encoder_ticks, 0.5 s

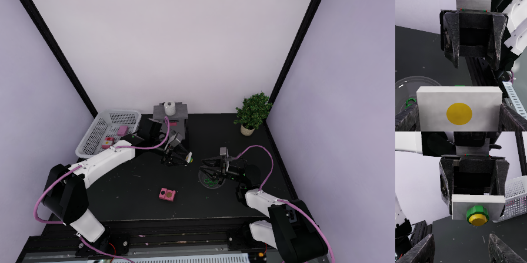R joints 12 71 15 76 -63 34, 226 -104 246, 24 96 14, 94 -20 -27, 39. L joints -32 98 77 -27 68 26, 258 -36 248, -27 -92 -27, -93 18 32, 53. Camera -113 -54 847, 65 -4 -76, -4 -100 2
2182,2857,2218,2911,1333,2433,39,1687,3158,2924,1746,2823,2344,53

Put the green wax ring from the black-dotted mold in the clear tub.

2188,2882,2218,2878,1345,2437,38,1687,3162,2906,1754,2844,2335,42
